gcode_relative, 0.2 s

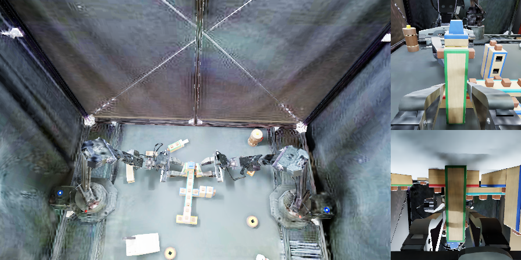R 147 -32 78, -13 97 -22, -99 -14 0, 31. L 147 50 70, -7 -98 -18, -100 7 1, 31. Camera -220 6 1246, 44 0 -90, 3 -100 2

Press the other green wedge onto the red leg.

T1 G91 G1 X-1.1 Y0.9 Z0.2 A-0.1 B-1.1 C-1.9 S0.0
T2 G91 G1 X0.2 Y-0.1 Z0.5 A0.0 B0.0 C0.0 S0.0
